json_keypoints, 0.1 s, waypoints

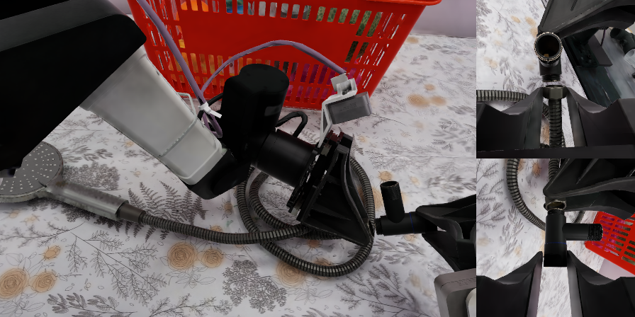R 193 -185 109, 39 67 -63, 58 35 73, 26. L 203 -122 77, -42 -91 -7, -78 32 54, 27. Camera -7 18 455, 62 4 -78, 9 -100 2
{"right": {"points": [146.5, -265.5, 184.9, 180.0, -193.2, 92.3, 206.7, -177.2, 125.7]}, "left": {"points": [253.0, -12.7, 85.1, 184.9, -114.1, 89.3, 221.3, -128.9, 64.3]}}

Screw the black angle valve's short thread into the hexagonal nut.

{"right": {"points": [146.6, -267.4, 184.9, 187.7, -190.7, 101.7, 199.4, -183.7, 116.3]}, "left": {"points": [254.3, -11.4, 80.4, 197.3, -117.5, 76.4, 213.0, -123.6, 65.5]}}
